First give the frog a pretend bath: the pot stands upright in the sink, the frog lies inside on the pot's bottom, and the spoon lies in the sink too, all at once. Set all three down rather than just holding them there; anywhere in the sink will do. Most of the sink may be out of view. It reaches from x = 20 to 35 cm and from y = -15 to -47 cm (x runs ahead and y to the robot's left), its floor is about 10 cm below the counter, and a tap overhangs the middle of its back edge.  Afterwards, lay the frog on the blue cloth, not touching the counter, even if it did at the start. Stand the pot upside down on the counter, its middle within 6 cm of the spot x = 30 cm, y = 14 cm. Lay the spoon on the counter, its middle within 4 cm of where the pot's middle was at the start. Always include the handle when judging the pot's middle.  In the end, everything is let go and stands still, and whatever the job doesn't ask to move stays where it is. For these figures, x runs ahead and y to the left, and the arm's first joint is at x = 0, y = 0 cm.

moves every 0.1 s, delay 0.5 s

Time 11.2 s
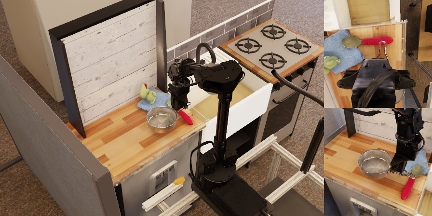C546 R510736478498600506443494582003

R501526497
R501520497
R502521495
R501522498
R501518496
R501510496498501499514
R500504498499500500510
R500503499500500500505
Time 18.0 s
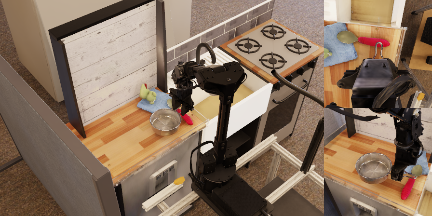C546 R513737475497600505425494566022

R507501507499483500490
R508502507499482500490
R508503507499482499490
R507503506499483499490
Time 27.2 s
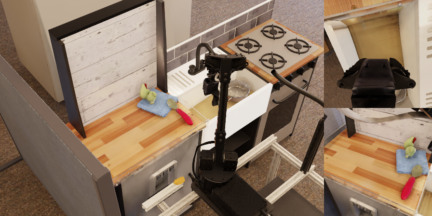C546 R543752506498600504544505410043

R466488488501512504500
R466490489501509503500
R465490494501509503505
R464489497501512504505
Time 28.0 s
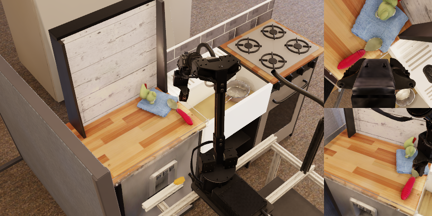C546 R517740497490599511505512401045

R481496503501504502500
R486501502500504501500
R487502503500504501500
R487503502500503500500
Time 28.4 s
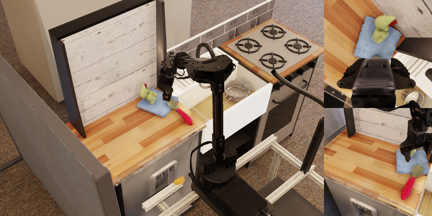C546 R504737497486598516487514402049

R490502502500503500500
R490502502
R491501502500502501500
R491501502
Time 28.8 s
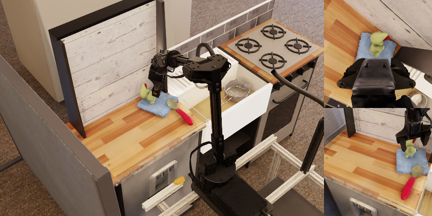C546 R497736498484597518478515404049

R491501501500502501500
R493501501
R496500500
R498499500
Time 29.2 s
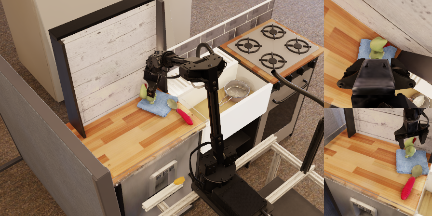C546 R494737499485597519473514405049

R498499500
R498499499
R498498499
R498499500
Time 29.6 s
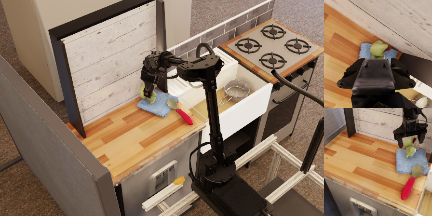C546 R492738499484597519471513405049

R498499500
R498498499
R498499499
R498499499
R498499499
R498499500
R498499500
R498498499
R498498499
R498499499
R498499499
R498499499
R498499499
R498499499
R498499499
R498499499
R498499499
R498499499
R498499500
R497507502
R496515503
R496521504
R497521504
R497521504
R496520504
R497511502500500500460
R498503501500500500460
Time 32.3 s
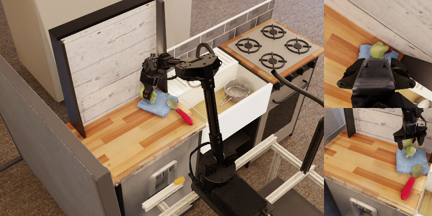C546 R491742500485597518471513405049

R498499501501500500465
R498498501501500500477
R498499500501499500477
R498499500501499501477
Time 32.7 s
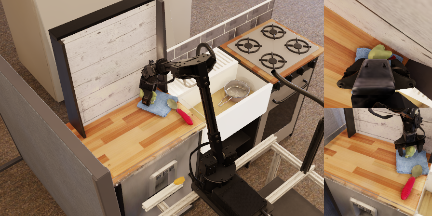C546 R490750502485597518471513405042

R500485496
R502472491
R504464489
R505462489
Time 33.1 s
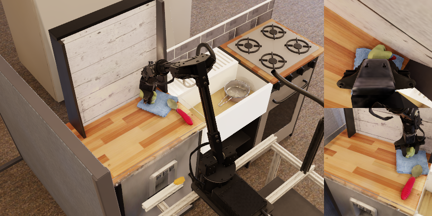C546 R490750502485597518470513405024

R503478493
R501491497
R501498496
R500499497
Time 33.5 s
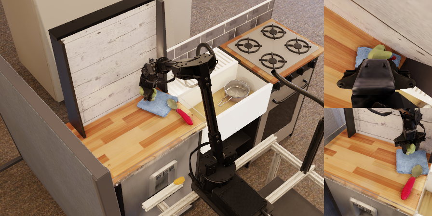C546 R491742501484597520470515406024

R500498498
R500498498
R500499497
R500498498
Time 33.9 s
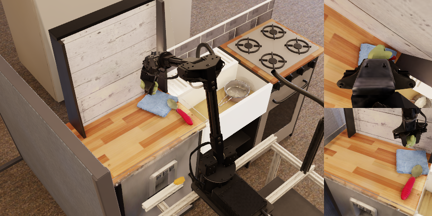C546 R492737499484597521471515406024

R500498498
R500498498
R501499498
R500498498
R500498498
R501498498
R500498498
R500499497
R500498498
R500498498
R500498498
R501499498
R500498498
R500498498
R500498498
R500498498
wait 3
R515498498499504500490
R529497496499507500490
R523497497500505500490
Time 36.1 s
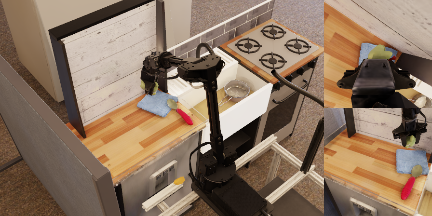C546 R492737499484597520471515405024

R526497499501506500490
R532497497501507501490
R536496495500507501490
R539498501501510501490
R537501504501510500490
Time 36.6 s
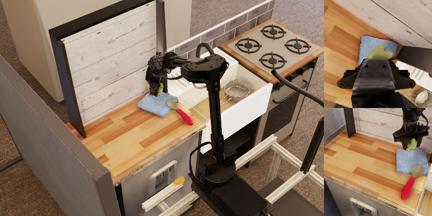C546 R498736497486597520468514406024

R536503504501510500490
R533507512501510501490
R530511519501510501490
R528513523501510500490
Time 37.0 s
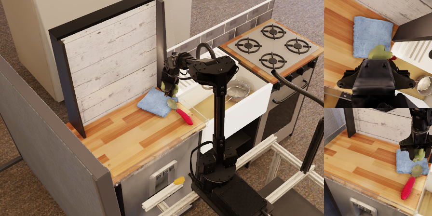C546 R510736495488597519460513409024

R518511516500507500490
R517513515501506500490
R521518519501507500490
R527522521500509500490
